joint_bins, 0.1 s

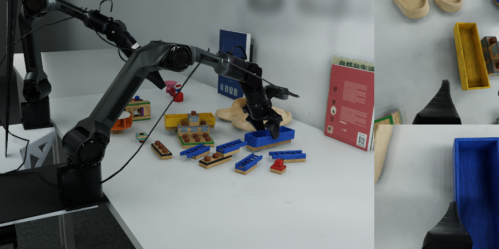R joints 7 133 -109 4 40 -3, 569 -219 48, 48 7 -88, 14 -99 0, 52. L joints -32 88 -61 3 26 -16, 356 80 153, 55 -33 -76, -37 -92 13, 60. Camera -200 -1169 451, 44 84 -30, 89 -46 1

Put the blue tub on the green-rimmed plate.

134 120 130 121 138 143 28 128 128 128 128 128 128 153
